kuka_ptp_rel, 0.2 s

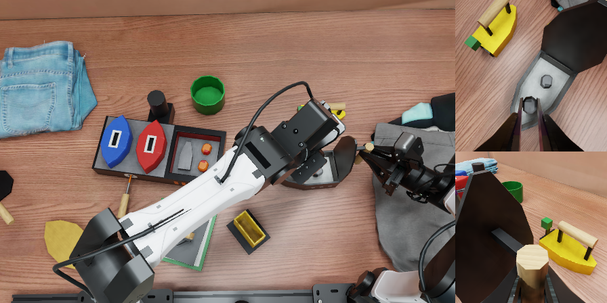R joints -37 91 38 -23 -77 -74, 295 -269 134, 64 73 -23, 75 -66 1, 17. L joints -52 105 90 -43 0 0, 282 -130 182, 33 -43 -84, -80 -60 -1, 20. Camera 25 31 893, 34 -1 -94, -3 -100 0

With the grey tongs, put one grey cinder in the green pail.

R: GRIP(0.0)
L: PTP_REL {A1 1.42, A2 -1.09, A3 4.17, A4 -4.34, A5 0.01, A6 0.78}
L: GRIP(13.5)
